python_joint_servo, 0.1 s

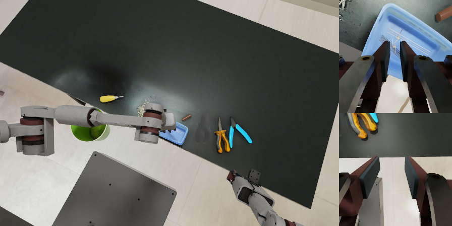R joints 114 -71 -81 -119 21 126 3, 396 -411 109, 30 -1 -95, -2 -100 1, 36. L joints -125 -115 158 -67 -22 97 -103, 450 -113 35, 7 -7 -100, 49 -87 9, 14. Camera 310 -190 831, 25 12 -96, 42 -91 0
right.servo_j([1.981, -1.235, -1.418, -2.076, 0.373, 2.200, 0.054])
right.gripper.move(0.036)
left.servo_j([-2.186, -2.012, 2.763, -1.161, -0.381, 1.690, -1.794])
left.gripper.move(0.014)

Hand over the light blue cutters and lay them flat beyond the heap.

left.servo_j([-2.237, -2.016, 2.750, -1.194, -0.432, 1.740, -1.818])
left.gripper.move(0.015)
